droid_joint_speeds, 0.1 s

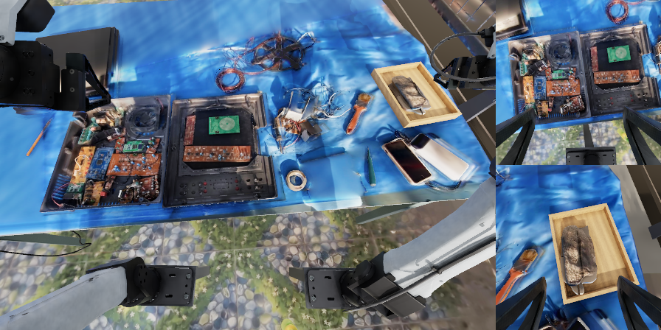R joints -38 126 113 -41 -24 -29, 488 -522 152, 67 -1 -74, -1 -100 1, 78. L joints 12 76 98 -85 6 12, 272 269 311, 47 -1 -88, -3 -100 -1, 98. Camera 56 0 541, 42 1 -91, 1 -100 -1

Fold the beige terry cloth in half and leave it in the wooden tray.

[0.00, 0.03, 0.07, -0.08, 0.01, -0.06, 0.20, 0.00, 0.00, 0.00, 0.00, 0.00, 0.00, 0.00]
